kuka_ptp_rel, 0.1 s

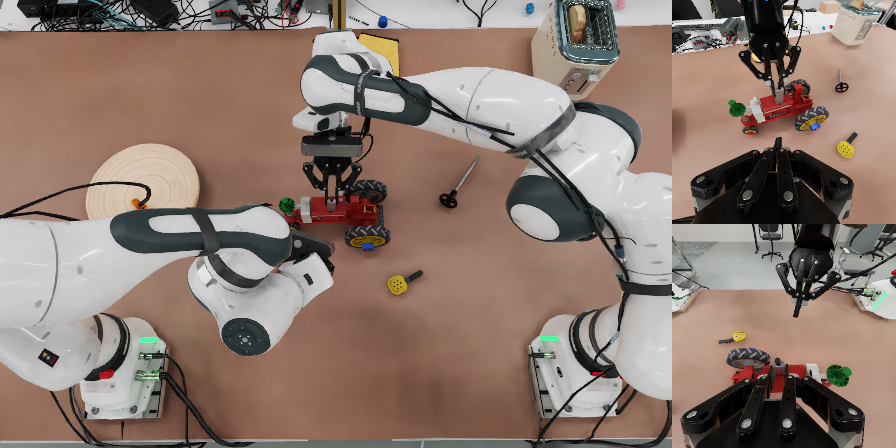R joints 48 45 -1 -72 31 90 -140, 314 34 162, -65 5 -76, 0 100 6, 20. L joints -31 -8 -46 -150 70 150 -120, 187 72 174, 61 -23 -76, -34 -94 1, 0. Camera -84 15 1045, 36 1 -93, -1 -100 -1

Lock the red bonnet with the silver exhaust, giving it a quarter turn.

R: PTP_REL {A1 -0.08, A2 0.20, A3 0.05, A4 0.29, A5 0.06, A6 -0.17, A7 -0.05}
R: GRIP(0.0)
L: GRIP(0.1)
